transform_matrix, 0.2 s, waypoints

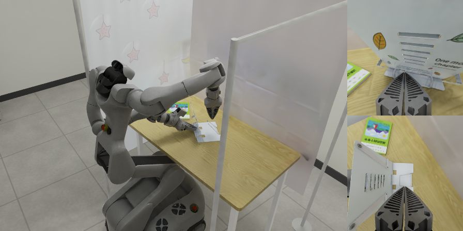R 549 -71 135, 16 12 -98, 88 -46 9, 0. L 490 18 18, 81 -18 -56, -22 -98 0, 0. Camera -561 -1200 1218, 48 67 -56, 81 -59 0
right matrix: 0.443 0.883 0.156 0.549 0.879 -0.462 0.116 -0.071 0.174 0.085 -0.981 0.135; gripper: 0.000
left matrix: 0.550 -0.220 0.806 0.490 -0.125 -0.976 -0.181 0.018 0.826 -0.001 -0.564 0.018; gripper: 0.000

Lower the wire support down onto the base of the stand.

right matrix: 0.444 0.882 0.158 0.550 0.880 -0.462 0.112 -0.074 0.172 0.089 -0.981 0.127
left matrix: 0.570 -0.222 0.791 0.486 -0.131 -0.975 -0.179 0.017 0.811 -0.002 -0.584 0.010
